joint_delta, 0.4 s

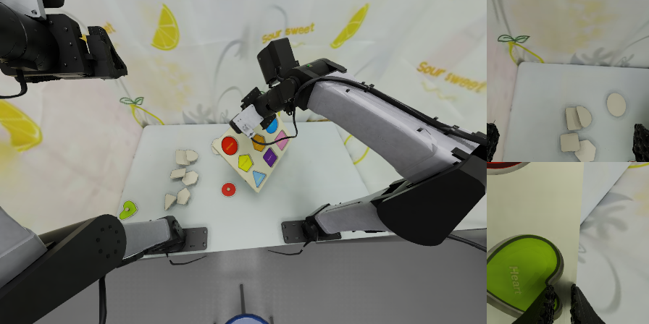R joints 27 86 81 -48 -14 -110, 333 -11 230, 41 48 -78, 48 62 63, 14. L joints 16 79 123 -90 12 9, 271 277 419, 70 0 -71, 3 -100 2, 94. Camera -32 30 586, 49 -6 -87, -7 -100 3

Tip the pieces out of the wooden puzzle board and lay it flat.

R445563527384533453486
